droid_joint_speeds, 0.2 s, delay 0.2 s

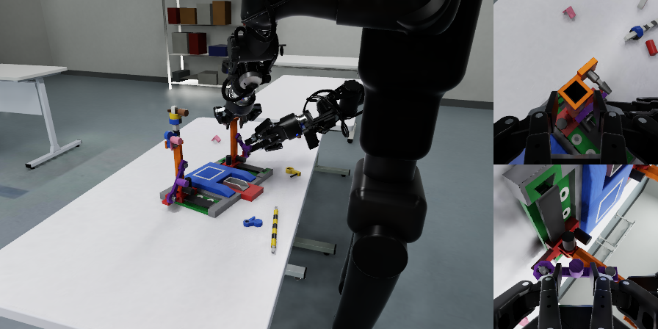R joints 8 -12 38 92 93 15 21, 406 -72 77, 82 38 -43, 12 62 78, 37. L joints -94 4 34 -74 63 -2 1, 448 -41 149, 40 -57 -72, -82 -58 1, 39. Camera 28 912 470, 34 -85 -40, -93 -37 0

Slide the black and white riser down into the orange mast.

[-0.14, -0.15, -0.01, 0.29, -0.03, 0.04, 0.09, 0.56, -0.13, 0.20, 0.01, -0.30, 0.00, 0.01, 0.05, 0.51]
